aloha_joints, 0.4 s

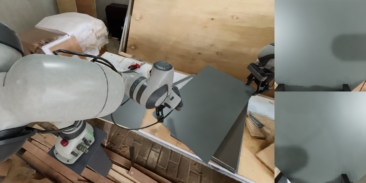R joints 6 34 -9 -93 10 124 -125, 679 -423 128, -3 7 -100, 89 45 1, 75. L joints 30 -36 -90 -146 -56 136 46, 256 48 117, 3 -8 -100, -89 -45 1, 75. Camera -123 -5 744, 59 28 -76, 43 -90 0
[0.530, -0.622, -1.573, -2.545, -0.981, 2.371, 0.803, 0.85, 0.103, 0.597, -0.154, -1.619, 0.178, 2.159, -2.182, 0.85]

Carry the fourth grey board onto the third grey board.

[0.695, -0.754, -1.780, -2.286, -1.028, 2.322, 0.500, 0.41, 0.047, 0.784, -0.101, -1.297, 0.166, 1.969, -2.331, 0.41]
